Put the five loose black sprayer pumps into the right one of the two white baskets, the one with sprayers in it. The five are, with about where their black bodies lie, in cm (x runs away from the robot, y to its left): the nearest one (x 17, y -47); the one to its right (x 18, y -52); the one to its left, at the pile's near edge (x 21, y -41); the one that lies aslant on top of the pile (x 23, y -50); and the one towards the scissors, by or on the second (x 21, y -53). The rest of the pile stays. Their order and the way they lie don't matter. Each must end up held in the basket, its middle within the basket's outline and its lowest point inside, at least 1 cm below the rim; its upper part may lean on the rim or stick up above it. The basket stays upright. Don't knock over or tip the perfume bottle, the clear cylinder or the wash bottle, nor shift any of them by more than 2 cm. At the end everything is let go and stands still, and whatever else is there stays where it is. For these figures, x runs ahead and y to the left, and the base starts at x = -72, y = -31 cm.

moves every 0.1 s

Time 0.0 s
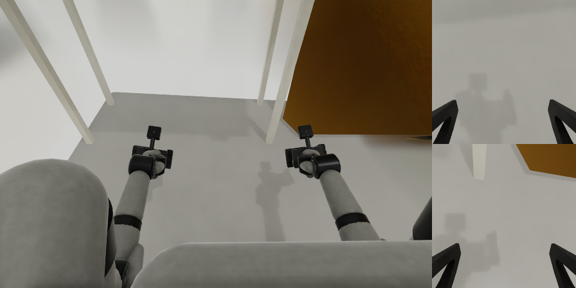C546 R584655386512565575598480502089e574603268 L444656384488567574598518499089e455603267

R504499493499501500500 L500497496 B500500502
R509498486497502501500 L501494493
R516498474495503501500 L500491487
R525501464493504501500 L499491483
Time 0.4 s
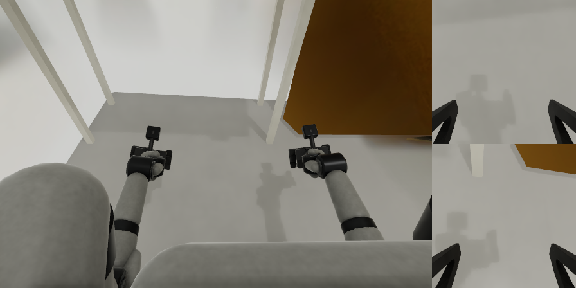C546 R587652381513567573598481500089e576604264 L444653381488566574598519499089e454604263

R532500454492506502500 L498487478
R533499449491506503500 L497486475500499500500
R534498446490506504500 L497483470e501508470
R533498444490507505500 L498482466e502507467
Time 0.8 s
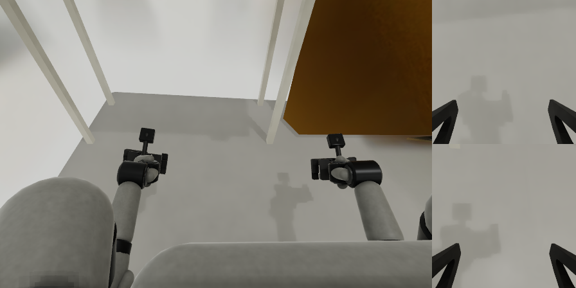C546 R601649362516576563599485492089e581605252 L442646371487566574598519500089e453606253

R533496444491507505500 L498481464500499500500
R532497445491507505500 L498481463
R532497445491507506500 L499482465
R531496445491507507500 L499483467
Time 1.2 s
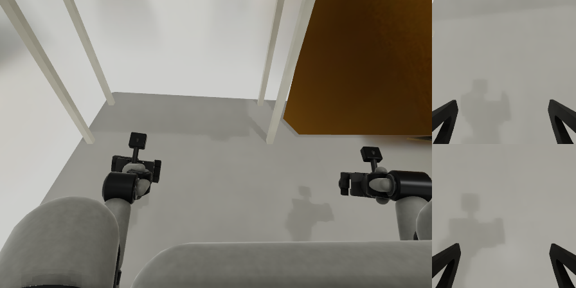C546 R613646344516582554598491484089e583605242 L440638359485565574598520502089e453607241

R530495447492506506500 L500486471499500500500
R528496450492506506500 L501488474
R523497458493506506500 L502490480
R519497466495505505500 L501491484
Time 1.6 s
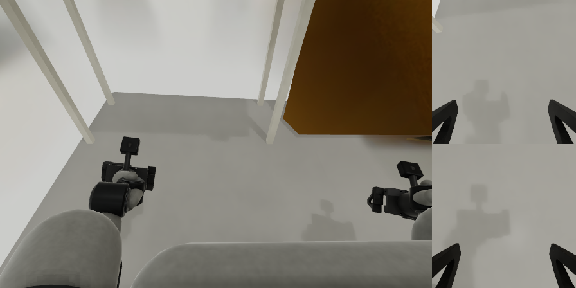C546 R627643324514589544597498474089e587602233 L439633348484565574598521503089e451606232

R511499477497503504500 L504494489
R508501482497502502500 L501494492
R503502490 L502496496
R502501493 L501496500
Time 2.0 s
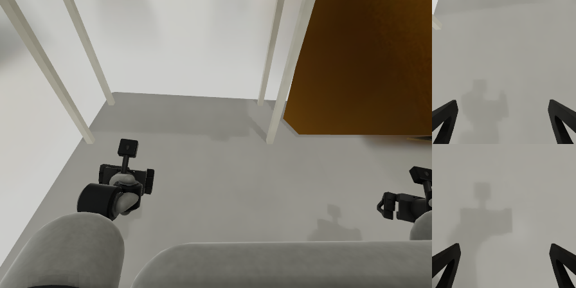C546 R630642319513590542596499472089e588601231 L439632345484566573598521502089e444603229

R500502496 L503498501
R500502496 L503497501
R500502496 L503497501
R500502496 L503497501
R501501497 L502498501
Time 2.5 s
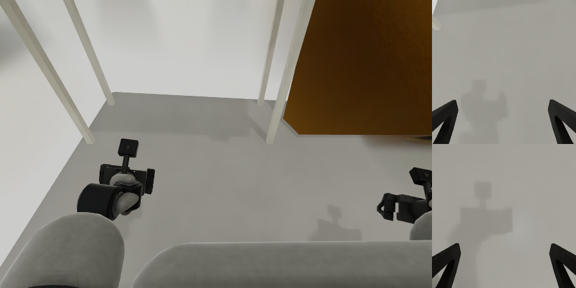C546 R630642319512590541596500472089e588601231 L439631345485566573598521502089e444603229

hold
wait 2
R500494499e500493500 L500492500e501493499
R500486500e500486500 L500486500e501486499
R500480501e501480500 L500480500e501481499
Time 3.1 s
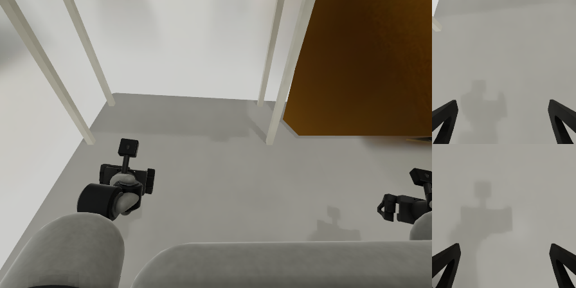C546 R629642318512591541596500472089e588600231 L440630345485566574598520502089e444602229

R500478501e501479501 L500478500e500479499
R501478501e500478501 L500478500e500479499
R502478500e500479501 L500479500e500479499
R502478500e500479501 L500479500e500479499
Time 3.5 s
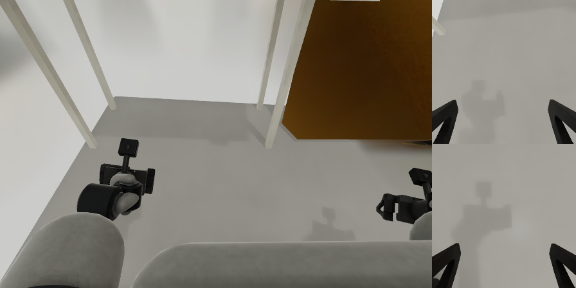C547 R628641319511591541596500474089e588600230 L439630343484566574598520503089e444602228

R502478500e500478501 L500478500e500478499
R501478500e500478501 L500478500e500478499
R501478500e500478501 L500478500e501478499
R501478501e500478501 L500479500e501479499
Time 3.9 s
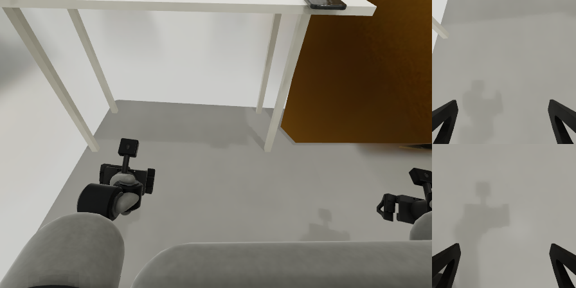C547 R627646319511590541596500473089e586605231 L437635344485566574598520502089e442607229

R501478501e500479501 L499479500e500479499
R501478500e500479500 L499479500e500479499
R501478501e500478500 L500478500e500478499
R501478500e500478501 L500478500e500478499
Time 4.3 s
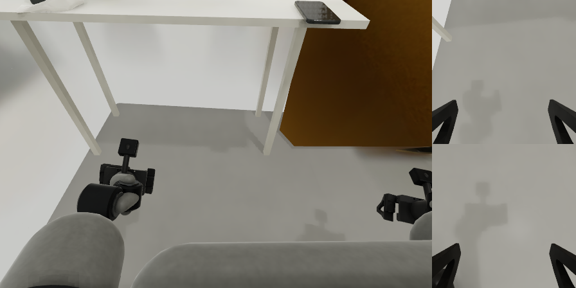C547 R630641319511590541596500473089e589599231 L441629345485566574598520502089e445601230

R501478501e500478501 L500478500e500478499
R501478501e500479501 L500479500e500478499
R501478501e500479501 L500478500e500478499
R501478501e500479501 L500478500e500478499
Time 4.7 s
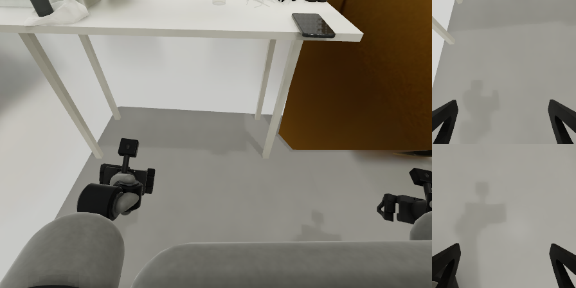C546 R629643315512591541596500472089e587601228 L440631343485566574598520501089e443603227

R500478501e500479501 L500479500e500478499
R500478501e500479501 L499479500e500479499
R500478501e500479501 L499478500e500479499
R501478500e500478500 L500479500e500478499
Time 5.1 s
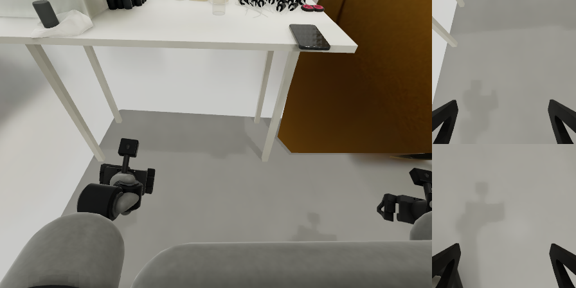C546 R631641322512591541596500472089e589599234 L441629349485566574598520501089e445601233

R501478501e500478501 L500478500e500478499
R500478501e500478501 L499478500e500478499
R501478501e500479500 L499479500e500479499
R501478501e500479501 L500479500e500479499
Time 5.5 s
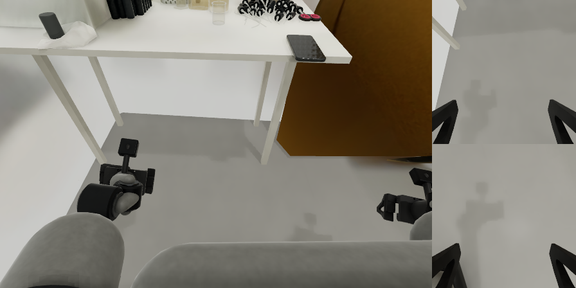C547 R630643317511591541596500473089e590601229 L441632343485566574598520502089e446603227

R501478501e500479501 L500479500e500478499
R501478501e500478501 L499478500e500478499
R500478501e500478501 L499478500e500478499
R500478501e500478501 L500479500e500478499
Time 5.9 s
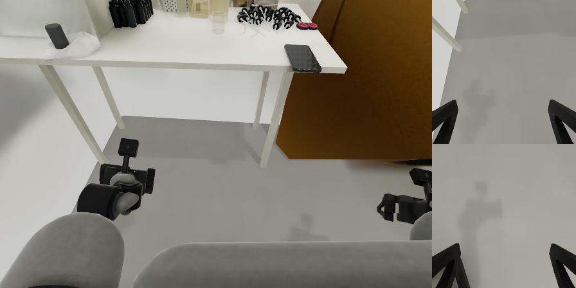C547 R630643318512591541596500473089e588601230 L440631344485566574598520502089e444603228

R500478501e500479501 L500479500e500478499
R500478501e500479501 L499478500e500479499
R501478501e500479501 L499478500e500479499
R501478501e500478501 L499479500e500478499
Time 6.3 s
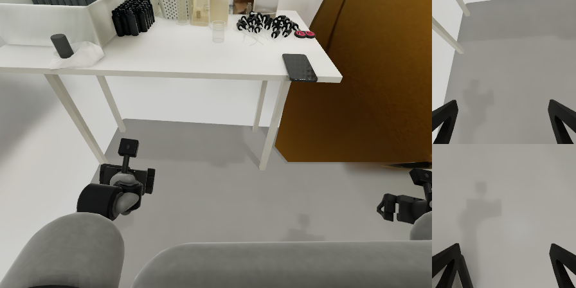C547 R628643317512591541596500473089e587601229 L439631344485566574598520502089e443603228

R501478501e500478501 L500479500e500478499
R501478501e500479501 L500479500e500479499
R500478501e500479500 L499479500e500479499
R500478501e500479500 L499479500e500479499
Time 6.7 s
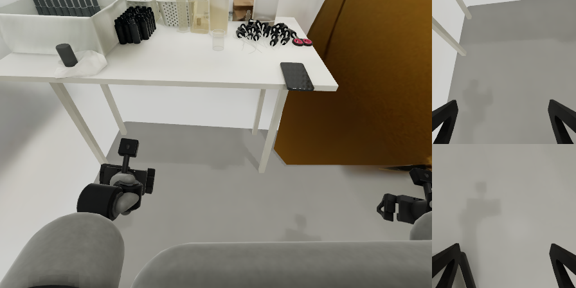C546 R629640320511591541596500473089e588598232 L440628346485566574598520502089e444600230

R501478501e500478501 L499478500e500478499
R501478501e500478501 L499478500e500478499
R501478501e500478500 L499479500e500478499
R501478501e500479501 L500479500e500478499
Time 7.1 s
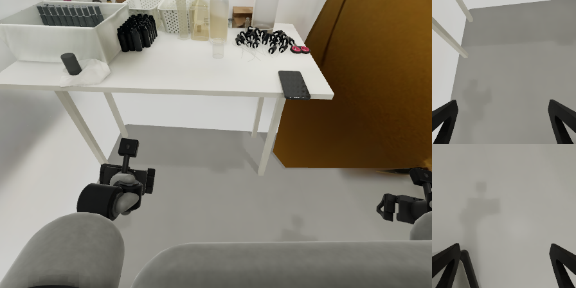C547 R628642316512591541596501471089e585600228 L439630346487566574598520499089e441602230

R501478501e500479500 L499479500e500479499
R501478501e500479501 L499479500e500478499
R501478501e500478500 L499479500e500478499
R501478501e500478501 L499478500e500478499
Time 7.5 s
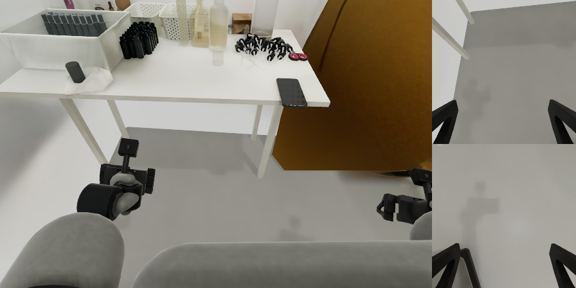C547 R629645323511591541596500473089e588603235 L439633349485566574598520502089e443605233

R501478501e500479501 L499478500e500478499
R501478501e500479501 L499479500e500479499
R501478501e500479501 L499479500e500479499
R501478501e500478500 L499479499e500478499
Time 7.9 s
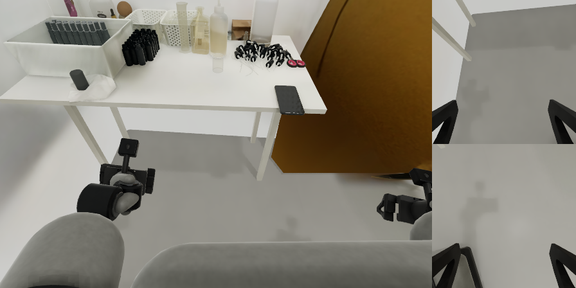C546 R628642318511591541596500473089e587600230 L439630344485566574598520502089e443602228

R501477501e500478500 L499479500e500478499
R501478501e500478501 L499478500e500478499
R501478501e500479501 L499479500e500478499
R501478501e500479501 L500479500e500478499
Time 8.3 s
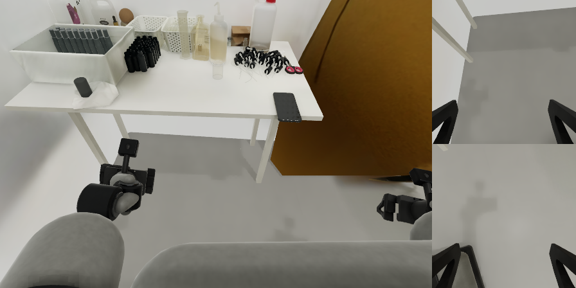C547 R633639316511591541596500473089e592598227 L443628341485566574598520502089e448600225

R501478501e500479501 L499479500e500478499
R501478501e500478501 L499478500e500478499
R500484501e500484501 L499484500e500484499
R500491501e500492501 L499492500e500491499
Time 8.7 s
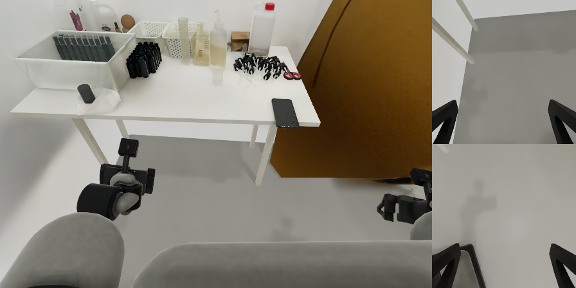C547 R628645320511591541596500474089e587603231 L438633344484566574598520503089e443605228

R500496501e500497501 L499497500e501497499
R501498501e500498501 Le501499499
Re500499501 Le500499499
Re500499500 Le500499499
R501498501
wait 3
R500492500e500492500 L500492500e500492499
R500485500e500485500 L500485500e500485499
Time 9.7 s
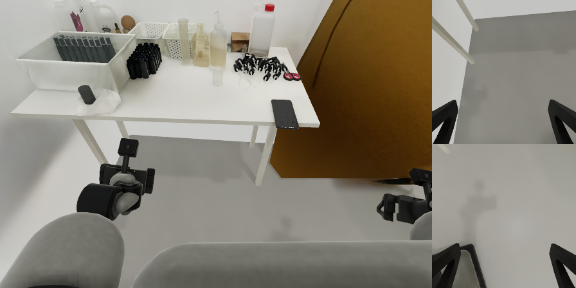C547 R629646322511591541596500473089e588604234 L440635348485566574598520502089e444606233

R500480500e500480500 L500480500e500480499
R500478500e500478500 L500479500e500479499
R500478500e501478500 L500479500e500478499
R500478501e501478500 L500479500e500478499
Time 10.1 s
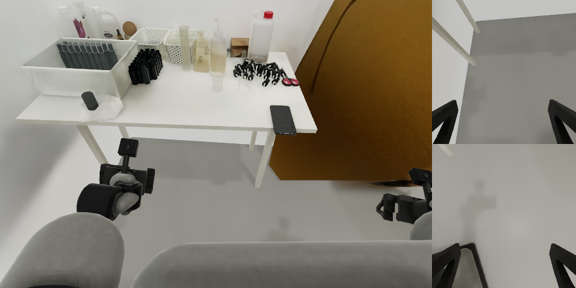C547 R628644319511591541596500473089e588602231 L439632344485566574598520502089e444604228

R501478500e500478500 L500479500e500478499
R501478500e500478500 L500479499e500478499
R501478500e500478500 L500479499e500478499
R500478500e500479500 L500479500e500479499
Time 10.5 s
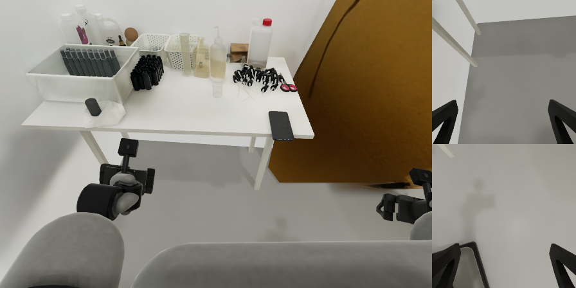C546 R629642320511591541596500474089e589601232 L439631344484566574598520503089e445603228

R501478500e500479500 L500479500e500479499
R501478500e500479500 L500478500e500478499
R501478500e500478500 L500478500e500478499
R500478501e500478500 L500478500e500478499
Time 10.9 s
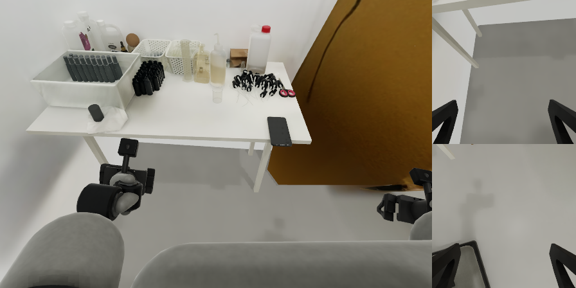C547 R630640317512591541596500472089e589599230 L441629345485566574598520501089e444601229

R500478500e500478500 L500478500e500478499
R500478500e500478500 L500479500e500478499
R500478501e500479500 L500479500e500479499
R500478500e500479500 L500479500e500479499
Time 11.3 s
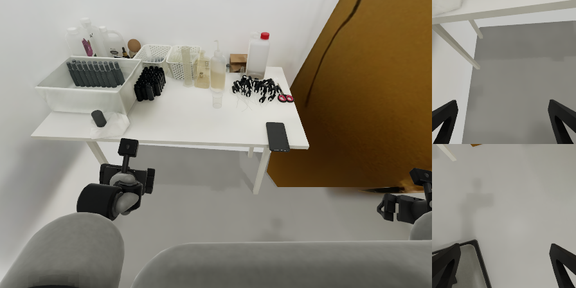C547 R630642319512591541596500473089e588600231 L440630345485566574598520502089e444602229

R500478500e500479500 L500478500e500478499
R500478500e500478500 L499478500e500478499
R500478501e500478500 L500478500e500478499
R500478501e500478500 L500478500e500478499
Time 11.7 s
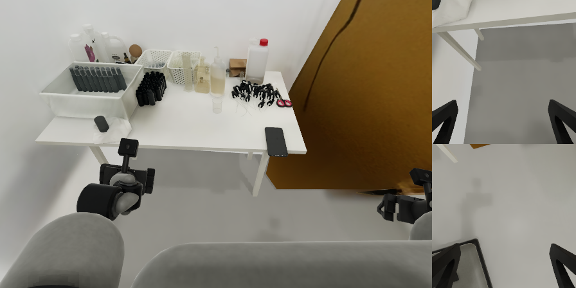C547 R628645322512591541596500472089e587603234 L438634349485566574598520501089e442605233

R500478500e500478500 L500478500e500478499
R499478500e500479500 L500479500e500479499
R500478500e500479500 L500479500e500479499
R500478501e500479500 L500478500e500478499
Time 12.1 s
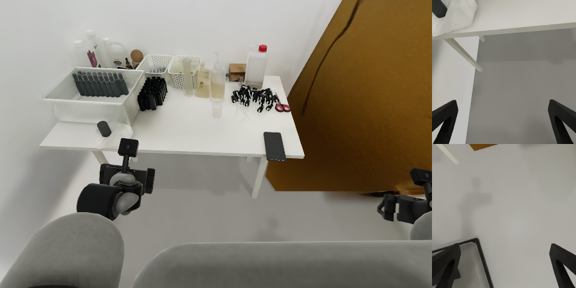C547 R628644318512591541596500472089e587602231 L438632345485566574598520502089e442604229

R500478501e500478500 L500478500e500478499
R499478501e500478500 L500478500e500478499
R499478500e500478500 L500478500e500478499
R499478501e500478500 L500478500e500478499
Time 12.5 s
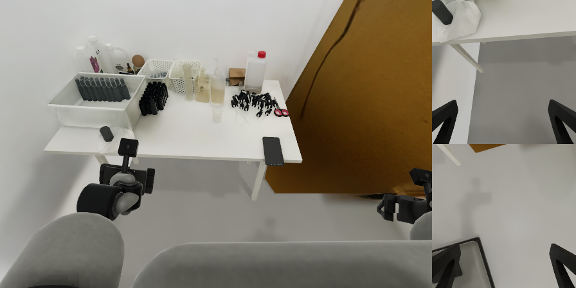C547 R627643316512591541596500473089e586601228 L437632342485566574598520502089e442604226

R500478501e500479500 L500479500e500478499
R500478501e500479500 L500479500e500479499
R499480500e500480500 L500481499e500480499
R500487500e500487500 L500487499e500487499
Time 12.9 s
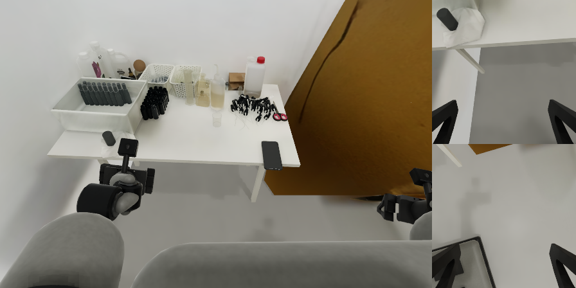C546 R629642319512591541596500472089e588601231 L439630346485566574598521502089e444603230

R500493501e500494500 L500493500e500493499
R500497501e500498500 L501498500e501498499
Re500499500 Le501499499
Re500499500 Le500499499
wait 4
B505502500
B509504500
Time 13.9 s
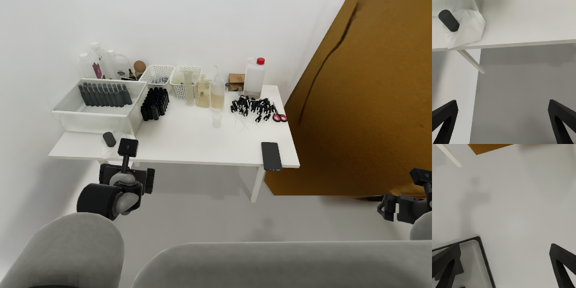C547 R631640319512591541596500472089e590598232 L441628346485566574598521502089e445600230

B513506500
B516508500
B517509500
B517509500
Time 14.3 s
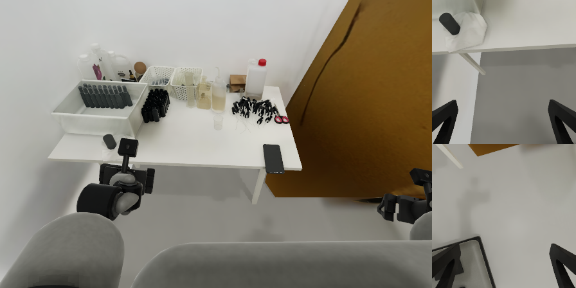C547 R630644318511591541597500474089e590602230 L439632341483566574598521504089e446604226

B517510500
B517510500
B518510500
B518509500
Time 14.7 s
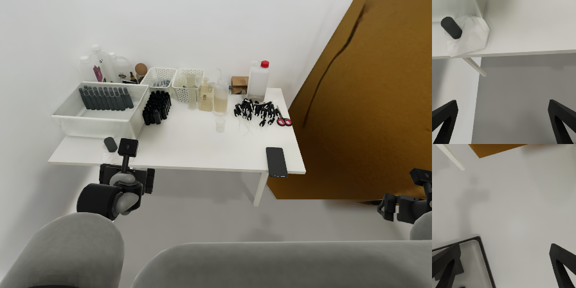C547 R626646315512591541596500472089e584604227 L436634342485566574598521501089e440606226

B518509500
B517509500
B517509500
B517509500
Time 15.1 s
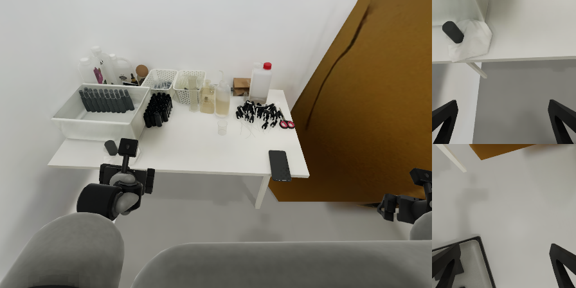C547 R629643318512591541596500472089e588601230 L439631344485566574598521502089e443603228

B517509500
B517509500
B517510500
B517510500
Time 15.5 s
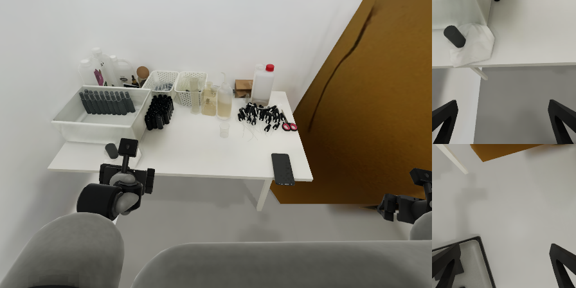C547 R628644317512591541596500472089e587602229 L438632344485566574598521502089e443604228

B517510500
B518509500
B518509500
B518509500
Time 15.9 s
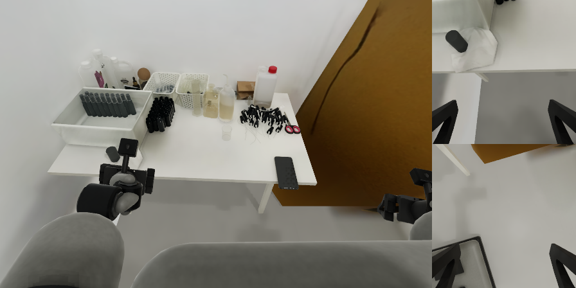C547 R628645319512591541596500472089e587603231 L438633346485566574598521502089e442605230

B517509500
B517509500
B517509500
B517509500
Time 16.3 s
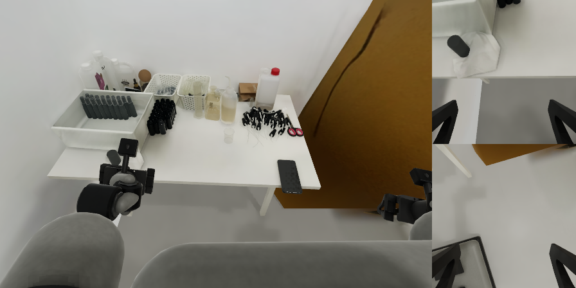C547 R627645318512591541596500472089e586604230 L437634344485566574598521502089e441606228

B517510500
B517510500
B517510500
B517509500
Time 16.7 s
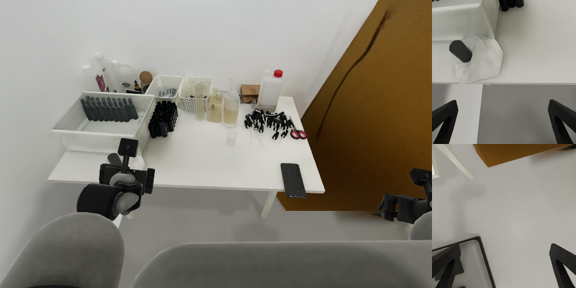C547 R630645321512591541596500472089e589603233 L440634348485566574598521502089e445606232

B517509500
B517509500
B517509500
B518509500
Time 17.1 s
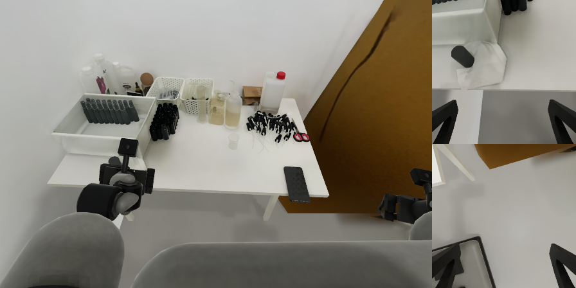C546 R629647318512591541596500472089e587605230 L439635345485566574598521501089e443607229

B518509500
B518509500
B517510500
B517510500
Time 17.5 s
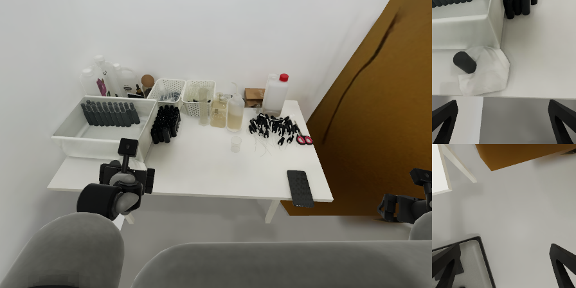C547 R628645317512591541596500473089e587603229 L438633343485566574598521502089e443605227

B517510500
B517509500
B517509500
B517509500
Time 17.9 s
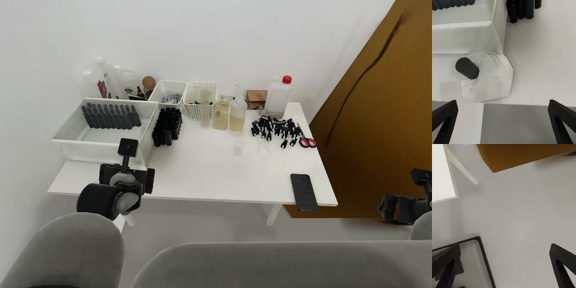C547 R630644320512591541596500473089e589602232 L440632346484566574598521502089e445604230

B517509500
B517509500
B517509500
B517509500
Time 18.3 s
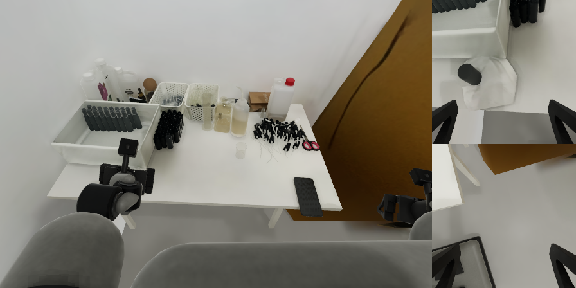C547 R629643319512591541596500472089e587601231 L439631347485566574598521501089e442603231

B517510500
B518510500
B518510500
B518509500
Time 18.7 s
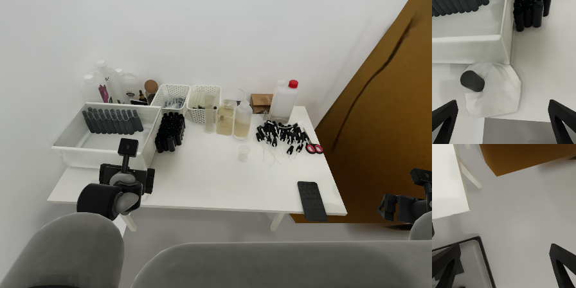C547 R631647317512591541596500472089e590605229 L441635344485566574598521502089e445607228

B517509500
B517509500
B517509500
B517509500
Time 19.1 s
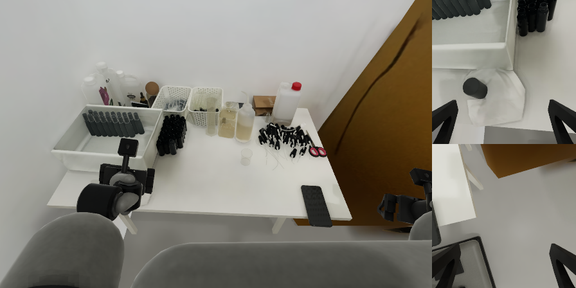C547 R628642321512591541596500473089e587600232 L437631345484566574598521503089e443603230

B517509500
B517509500
B517510500
B517510500
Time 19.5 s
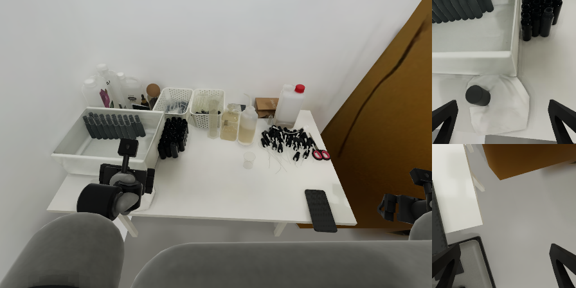C546 R629637318512591541596500473089e588595230 L439626343484566574598521502089e444598228

B517510500
B518509500
B518509500
B518509500
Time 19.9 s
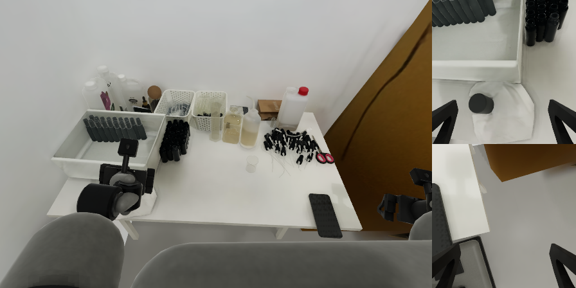C547 R629643316512591541596500471089e587601229 L439631345486566574598521501089e442603229

B517509500
B517509500
B517509500
B517509500
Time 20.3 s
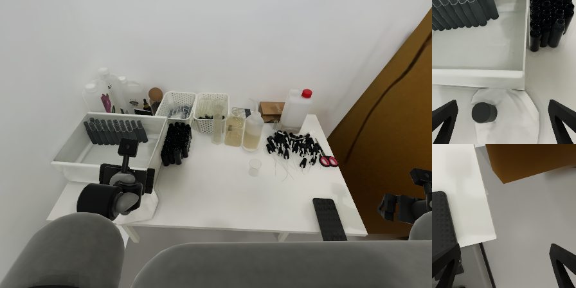C546 R630644318512591541596500472089e588602230 L440632345485566574598521502089e444604229

B517510500
B517510500
B517510500
B517509500
